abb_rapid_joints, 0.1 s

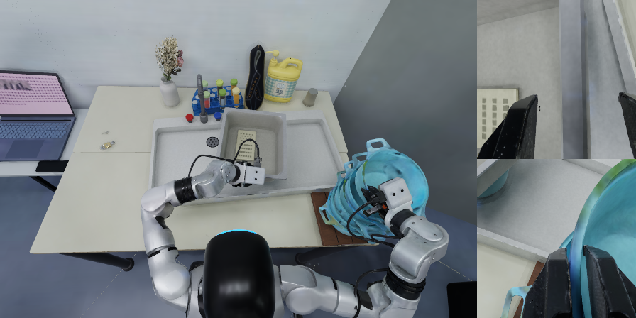R joints 38 -82 -99 -10 37 68 75, 206 -347 322, 84 18 -51, 34 -91 24, 7. L joints -94 36 -61 -6 -33 53 -41, 327 -66 177, 31 -58 -76, -88 13 -45, 44. Camera -21 27 868, 51 -7 -86, -4 -100 5
T_ROB_R: MoveAbsJ [38.4,-82.0,-99.4,-9.8,37.0,68.1,74.9], vmax, fine, tool0;
T_ROB_R: g_MoveTo 6.9;
T_ROB_L: MoveAbsJ [-94.2,36.4,-61.3,-6.4,-32.5,53.0,-40.9], vmax, fine, tool0;
T_ROB_L: g_MoveTo 44.2;

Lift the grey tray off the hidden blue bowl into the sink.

T_ROB_R: MoveAbsJ [41.2,-83.5,-97.6,-10.2,35.5,68.5,75.4], vmax, fine, tool0;
T_ROB_R: g_MoveTo 0.0;
T_ROB_L: MoveAbsJ [-92.1,33.1,-63.2,-2.9,-30.0,50.6,-38.3], vmax, fine, tool0;
T_ROB_L: g_MoveTo 45.1;
